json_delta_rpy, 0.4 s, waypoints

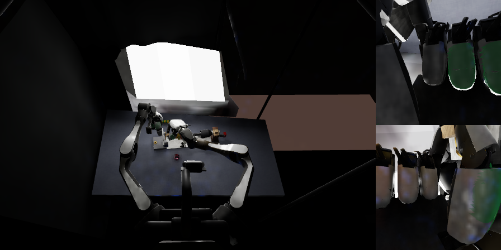R 496 143 123, -9 84 -54, -99 -10 1, 16, tips 30 94 69, 32 52 72, 19 75 5, 35 73 -7, 50 72 -24. L 492 189 141, -49 -68 -54, 66 12 -74, 18, tips 39 -99 65, 37 -55 68, 19 -76 8, 34 -74 -5, 46 -74 -24. Camera -182 24 1294, 54 -1 -84, 0 -100 1

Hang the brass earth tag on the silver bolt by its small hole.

{"right": {"position": {"x": -1.4, "y": 6.6, "z": 2.4}, "rotation": {"roll": 0.3, "pitch": 0.1, "yaw": -0.2}, "grip": 0.00, "thumb": {"thumb_x": 0.1, "thumb_y": 0.1, "thumb_z": 0.0}, "index": {"index_x": 0.0, "index_y": -0.1, "index_z": 0.0}, "ring": {"ring_x": 0.1, "ring_y": 0.0, "ring_z": 0.1}}, "left": {"position": {"x": 0.0, "y": 0.1, "z": 0.0}, "rotation": {"roll": -0.7, "pitch": -0.1, "yaw": 0.0}, "grip": 0.00, "thumb": {"thumb_x": 0.0, "thumb_y": -0.5, "thumb_z": 0.1}, "index": {"index_x": 0.0, "index_y": 0.1, "index_z": 0.0}, "little": {"little_x": -0.1, "little_y": 0.0, "little_z": -0.1}}}
